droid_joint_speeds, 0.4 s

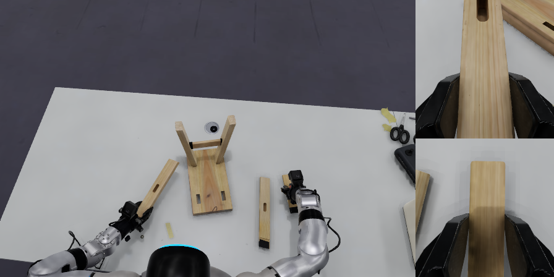R joints -60 -69 82 36 88 32 13, 363 -310 30, 54 7 -84, 16 -99 2, 28. L joints -15 91 -69 -26 -70 -21 8, 261 165 59, 76 -45 -47, -47 -88 9, 34. Camera -30 -50 1043, 49 3 -87, 6 -100 0

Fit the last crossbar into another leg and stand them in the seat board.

[0.18, -0.55, -0.06, -0.93, -0.03, -0.42, -0.16, 1.00, -0.02, -0.31, 0.00, 0.01, 0.26, -0.12, -0.02, 1.00]
